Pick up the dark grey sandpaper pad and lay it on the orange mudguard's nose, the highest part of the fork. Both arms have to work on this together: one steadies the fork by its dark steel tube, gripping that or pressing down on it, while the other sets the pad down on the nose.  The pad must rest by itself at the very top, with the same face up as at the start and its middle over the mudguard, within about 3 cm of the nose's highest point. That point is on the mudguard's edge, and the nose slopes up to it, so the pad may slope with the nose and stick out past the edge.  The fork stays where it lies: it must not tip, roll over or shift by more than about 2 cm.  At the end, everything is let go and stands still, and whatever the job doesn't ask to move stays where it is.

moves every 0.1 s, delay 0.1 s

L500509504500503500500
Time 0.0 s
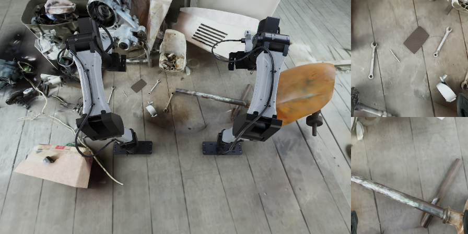C564 R570641382498588548600502500098 L433642380499589545600502499098

L500519507500507500500
L501530512501511499500
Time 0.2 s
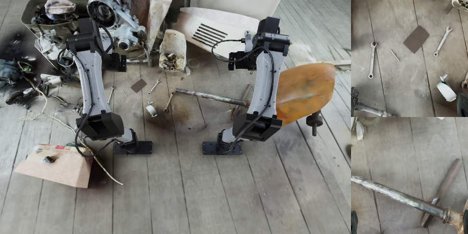C564 R570641382498588548600502500098 L433644380499590544600502498098

L501533517504515499500
L500531521507517499494
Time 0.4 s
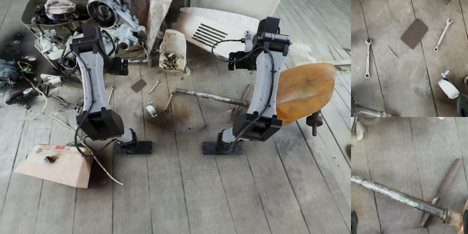C564 R570641382498588548600502500098 L433651380502592540600500493098

L501528524508518499494
L502527526509519499495
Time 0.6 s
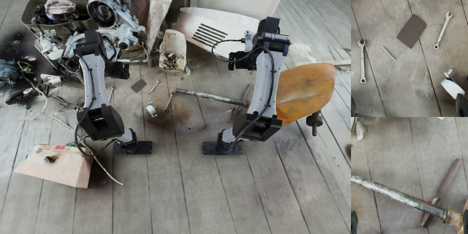C564 R570641382498588548600502500098 L433658382506592539599499486095

L502529527509519499500
L501534527507519499500
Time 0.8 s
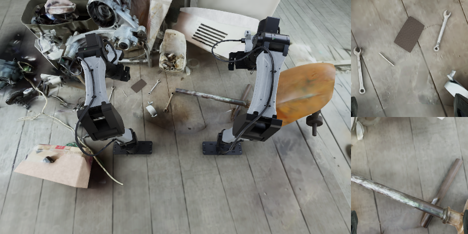C564 R570641382498588548600502500098 L433663384510591540598499478092

L501536526507519499500
L501535526507519499495
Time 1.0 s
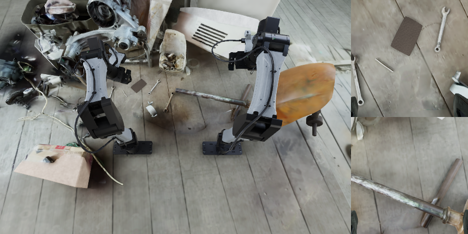C564 R570641382498588548600502500098 L433669387514591539595498470091

L501534526507519499495
L501534526507519498495
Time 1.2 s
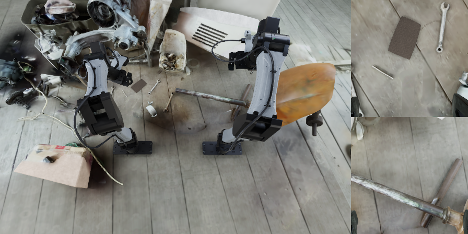C564 R570641382498588548600502500098 L433676389518591538592498462088

L501535525507519498500
L502534522507518498500
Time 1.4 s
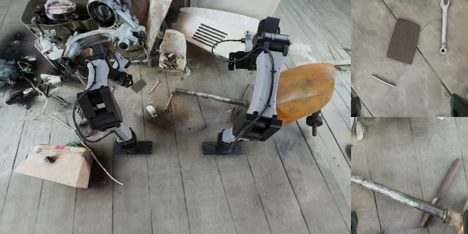C564 R570641382498588548600502500098 L433682392522590537589498454085

L502529520507516498500
L502523517506514498500
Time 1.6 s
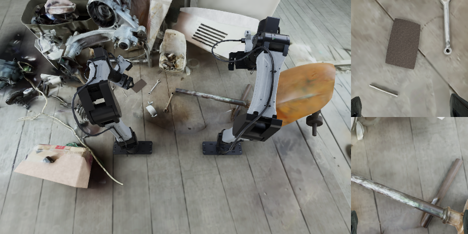C564 R570641382498588548600502500098 L433689395525590536585497447085

L502513513506510498500
L502511511505508498500
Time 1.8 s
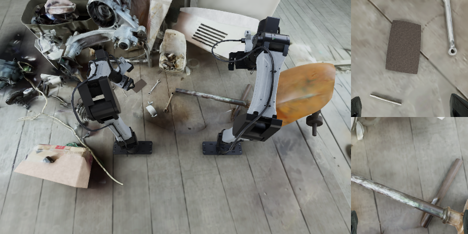C564 R570641382498588548600502500098 L433693397527589536581498442085

L503510509504507497500
L503512508503506497500
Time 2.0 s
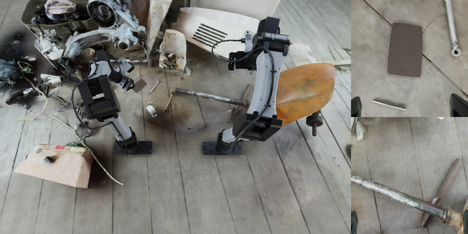C564 R570641382498588548600502500098 L433694398528589536579500439085

L503512506502506497500
L502510505502505497500
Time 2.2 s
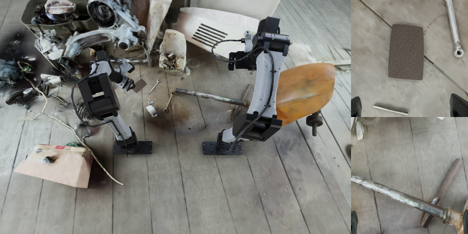C564 R570641382498588548600502500098 L433696399529589536578500437085

L502510504501505497500
L502510504501505496500
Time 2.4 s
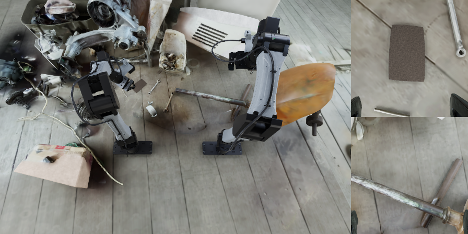C564 R570641382498588548600502500098 L433697400530588536576500435085

L503510504501504496500
L502505504502503497500
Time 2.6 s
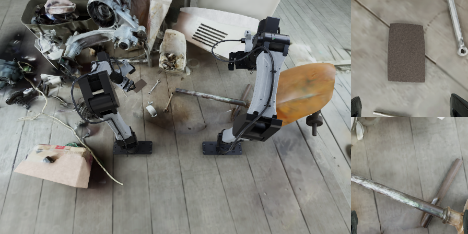C564 R570641382498588548600502500098 L433699400531589534575499434085

L502502504502502497500
L503500502502502497500
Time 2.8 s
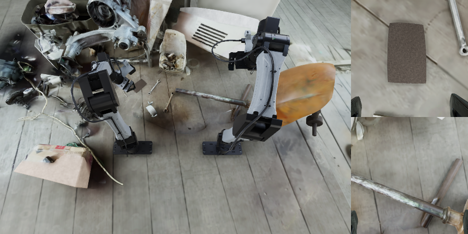C564 R570641382498588548600502500098 L433700401531588534574500433085

L503500502501501497500
L503501501501501497500
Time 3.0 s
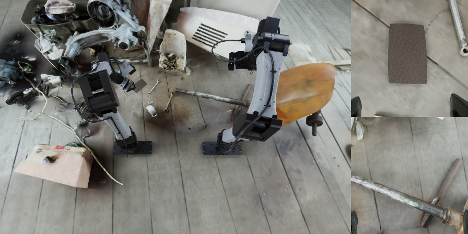C564 R570641382498588548600502500098 L433700401531588535574500433085

L503501501501501497500
L502501501501501497500
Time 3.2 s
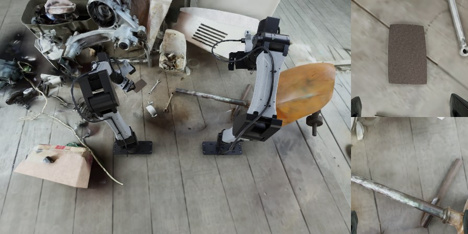C564 R570641382498588548600502500098 L433700401532588535574500432085

hold
hold
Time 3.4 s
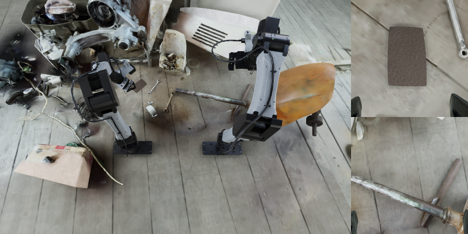C564 R570641382498588548600502500098 L433700401533587535573499432085

hold
hold
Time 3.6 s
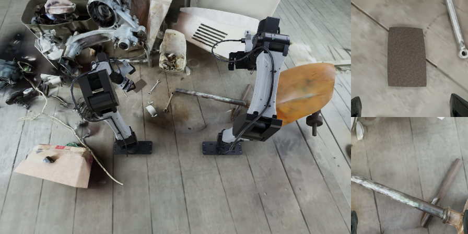C564 R570641382498588548600502500098 L434700401534587535573499432085

hold
hold
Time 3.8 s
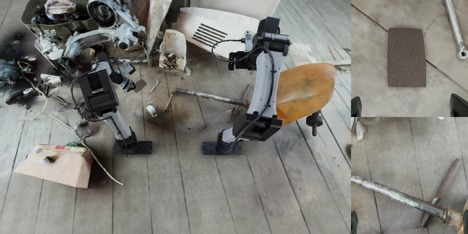C564 R570641382498588548600502500098 L434700401535587536573499432085

L504508504
L509515509
L513523513
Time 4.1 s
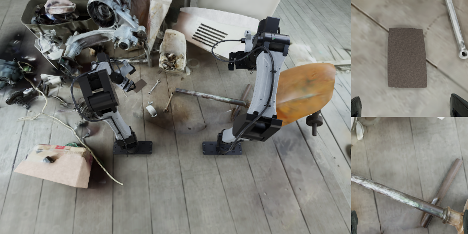C564 R570641382498588548600502500098 L434701402535587536573499432085

L515526516499498500500
L511518513
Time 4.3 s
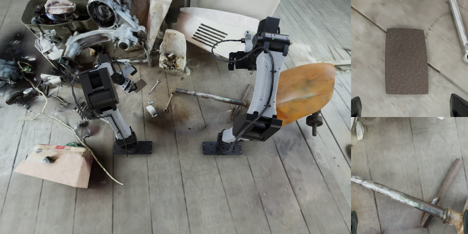C564 R570641382498588548600502500098 L436705403536587534573497432085

L507515513501497501500
L504513512502497502500
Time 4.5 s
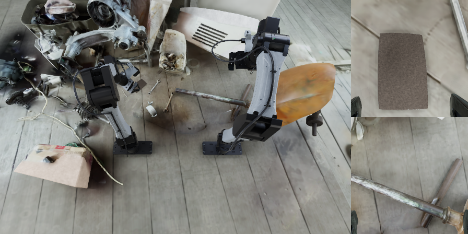C564 R570641382498588548600502500098 L438708405536587534573496432085

L505515512501498502500
L505514509
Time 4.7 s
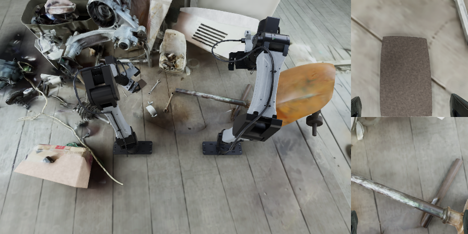C564 R570641382498588548600502500098 L439710406536586535573497432085

L503512508
L502509507500498502500
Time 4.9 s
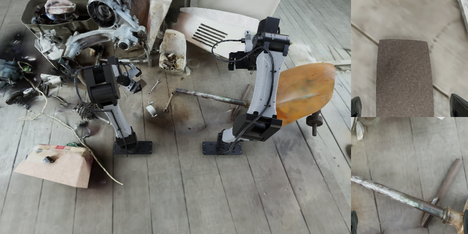C564 R570641382498588548600502500098 L440713407537586535573496432085

L502509506500498503500
L502509505500498503500
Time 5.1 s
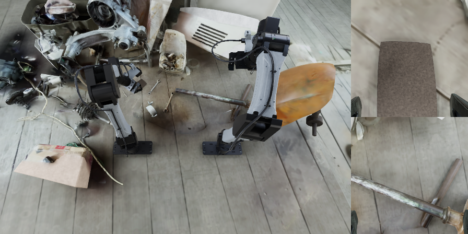C564 R570641382498588548600502500098 L440714408537586535573497432085

L502510504500499503500
L502510505
